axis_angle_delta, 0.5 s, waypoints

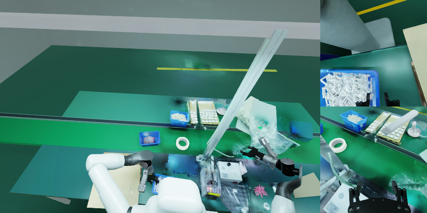R 459 -532 279, 68 40 -61, 50 -86 -1, 71. L 250 127 70, -29 -20 -93, 12 96 -25, 36. Camera -56 70 1248, 68 4 -73, 7 -100 1

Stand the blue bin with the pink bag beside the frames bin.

left position: 1.4 0.8 4.9; rotation: 0.14 -0.74 0.66 1.0; gripper: 3.6
